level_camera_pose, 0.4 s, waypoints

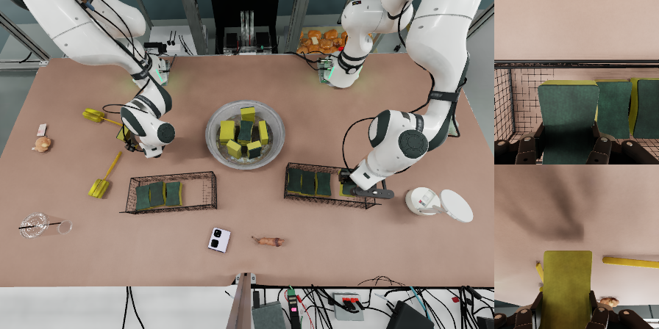R -546 835 434, -74 62 27, -30 5 -95, 52. L 397 805 212, 0 100 0, -99 0 12, 50. Camera 931, -1 94 34, 100 1 0
R363709359426562527470505405052 L599701303500600500401500512050

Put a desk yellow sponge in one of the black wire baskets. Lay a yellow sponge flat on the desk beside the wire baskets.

R365709353425562522472500404012 L599701304500600500401500512009
